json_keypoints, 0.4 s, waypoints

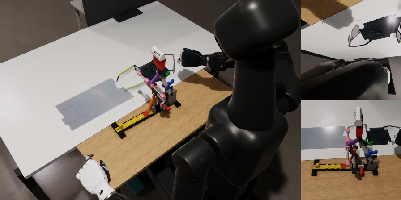R 542 -232 146, 72 -26 -64, 36 93 2, 26, tips -31 85 170, -32 134 177, -33 99 117, -52 101 114, -69 103 109. L 277 397 162, 78 -40 -49, 63 45 64, 31, tips -7 86 173, -7 137 185, 6 98 122, 25 101 123, 44 103 122. Camera -267 552 1054, 55 -39 -74, -58 -81 0
{"right": {"points": [455.6, -200.1, 222.5, 534.0, -253.2, 145.3, 550.5, -210.4, 146.3], "thumb": [-30.6, 84.8, 169.8], "index": [-32.3, 134.0, 176.5], "middle": [-32.6, 98.6, 117.1], "ring": [-51.5, 100.6, 113.6], "little": [-69.4, 102.9, 108.6]}, "left": {"points": [183.7, 444.6, 220.7, 293.2, 408.6, 178.7, 261.2, 385.6, 146.1], "thumb": [-7.4, 85.5, 173.4], "index": [-6.6, 137.2, 184.8], "middle": [6.2, 98.1, 122.3], "ring": [25.5, 100.5, 123.3], "little": [43.9, 102.9, 122.1]}}

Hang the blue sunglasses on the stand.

{"right": {"points": [561.9, -231.2, 142.9, 609.9, -272.0, 38.3, 636.3, -235.8, 46.2], "thumb": [-30.6, 85.4, 169.7], "index": [-32.2, 133.4, 176.4], "middle": [-32.5, 98.6, 117.1]}, "left": {"points": [183.6, 444.6, 220.9, 293.6, 408.8, 179.5, 260.5, 385.1, 145.8], "thumb": [-7.4, 85.8, 173.4], "index": [-6.6, 136.9, 184.7]}}
